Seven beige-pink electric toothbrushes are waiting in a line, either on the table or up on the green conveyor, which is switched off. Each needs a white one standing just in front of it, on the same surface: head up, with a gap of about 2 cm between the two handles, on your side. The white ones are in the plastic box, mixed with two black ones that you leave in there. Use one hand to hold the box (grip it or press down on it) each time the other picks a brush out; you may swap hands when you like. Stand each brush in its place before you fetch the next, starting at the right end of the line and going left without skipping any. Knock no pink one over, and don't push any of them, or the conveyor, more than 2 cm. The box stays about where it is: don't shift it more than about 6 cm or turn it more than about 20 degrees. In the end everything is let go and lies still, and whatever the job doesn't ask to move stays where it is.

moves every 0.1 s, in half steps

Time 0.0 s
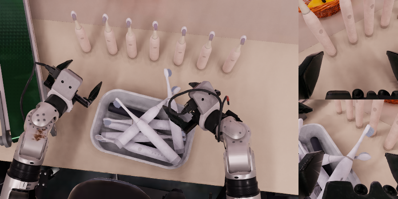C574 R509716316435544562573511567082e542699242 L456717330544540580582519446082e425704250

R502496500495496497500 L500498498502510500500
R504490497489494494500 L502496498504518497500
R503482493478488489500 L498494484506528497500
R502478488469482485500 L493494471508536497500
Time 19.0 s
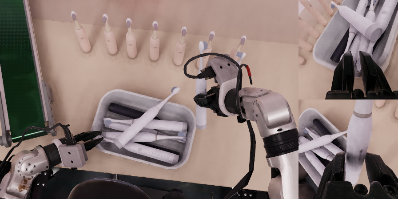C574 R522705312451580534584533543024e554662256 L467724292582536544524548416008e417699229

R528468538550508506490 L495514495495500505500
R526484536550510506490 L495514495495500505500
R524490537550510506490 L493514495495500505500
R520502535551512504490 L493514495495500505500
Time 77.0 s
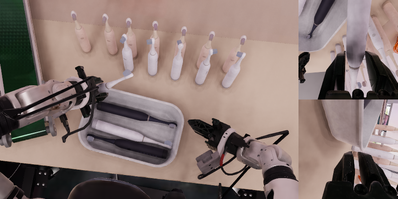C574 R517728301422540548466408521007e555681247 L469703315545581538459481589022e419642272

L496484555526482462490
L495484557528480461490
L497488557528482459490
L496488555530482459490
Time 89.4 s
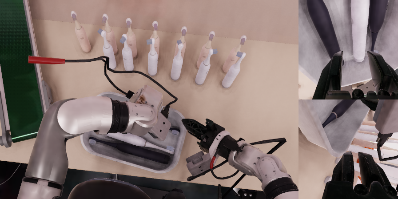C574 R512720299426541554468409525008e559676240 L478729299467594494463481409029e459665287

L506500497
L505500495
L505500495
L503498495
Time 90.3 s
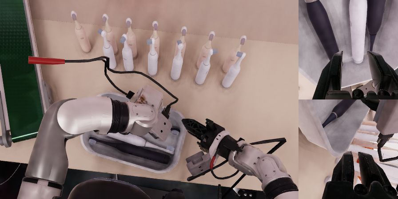C574 R512720300426540554468409525008e559676240 L478729298468594493463481409029e459665287

R497516496500494500500 L483518497509496505500
R497528494500490500500 L471532496515494508500
R499536492498490498500 L463540496520494511500
R497536492498492498500 L465542499522492511500
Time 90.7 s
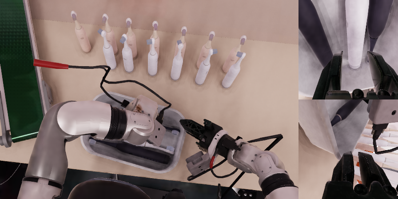C574 R511724300424539551467408522008e557679242 L473735296464593498468485407029e458669287

R499532494 L474540502520494509500
R497522494 L488532502513498506500
R501518494 L494524503507502503500
R503516491495500495500 L497514505
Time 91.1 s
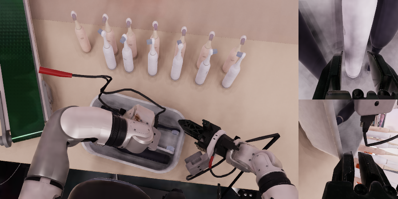C574 R510725300422537551469407521007e556681243 L471740295462592502470490405029e458674286

R503516491495500497500 L499510504
R503516491495498497500 L500506502502502502470
R502516490495498497500 L500504502502502502470
R503516491495500495500 L500502502502502502477
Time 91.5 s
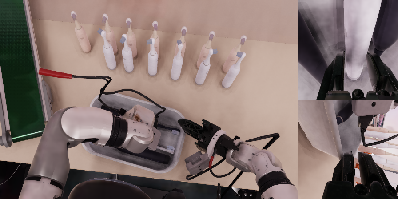C574 R510725300422537551469407520007e556681244 L471741295461592502470490405024e458675286

R501512492495500497500 L498502502502502502477
R503512491 L498502502502502502477
R503512493 L500496502
R503512493 L500490502
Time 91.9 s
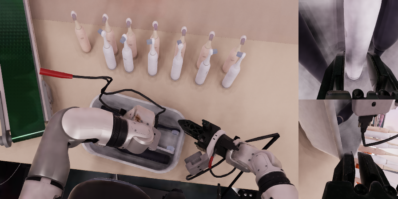C574 R510725300422537551469407520006e556681244 L471741296461592503470490405024e458674286

R503512493 L500478502502500498490
R501510492 L501466504501498496490
R501510494 L501454506502492488490
R501510494 L503448506503490479490
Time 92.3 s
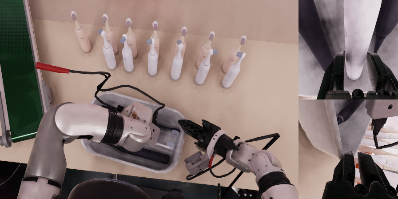C574 R510725300422537551469407520006e556681244 L471735297464593505471494405024e455671287

R503512493 L501442506503486469490
R501510492 L503438508506484463490
R501510492 L504434512508480458490
R501510494 L504434514508480458490e428468493
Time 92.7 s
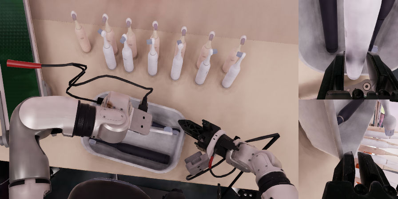C574 R510725300422537551469407520006e556681244 L469725300484598506482503402024e442666288

R503512493 L499436518508478458490e429470487
R503512493 L497438517506478459490
R501510492 L495440523508476458490
R501510494 L492442526508476460490
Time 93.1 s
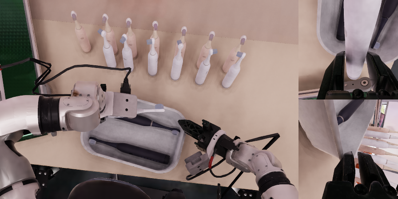C574 R510725300422537551469407520006e556681244 L466716304505600509501509400024e429662284

R501510494 L489446532510476462490
R501510492 L487448534510474462490
R501510494 L483456537511474464490
R501510494 L482458539511472464490
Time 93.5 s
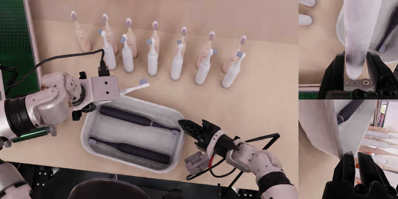C574 R510725300422537551469407520006e556681244 L462710309522596516520511403024e420663279

R503512493 L480464542513470466490
R501510492 L480468542515470467490
R501510492 L478474544515468467490e471502470
R501510492 L476478544515468469490e473502470
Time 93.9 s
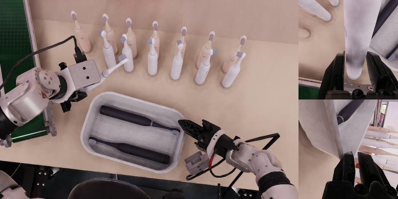C574 R510725300422537551469407520006e556681244 L456708316533590527541513409024e414665273

R501510494 L480486542515468469490
R501510494 L482492541515468469490
R503510493 L480492544520466471490
R503510493 L481494545522464472490
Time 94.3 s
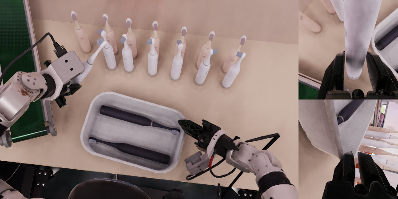C574 R510725300422537551469407520006e556681244 L452711322539583541560511421024e410669269

R501510494 L482498543522464474490
R501510494 L486498543522464474490
R501510494 L492504538524466474490
R503510493 L492506538525466476490
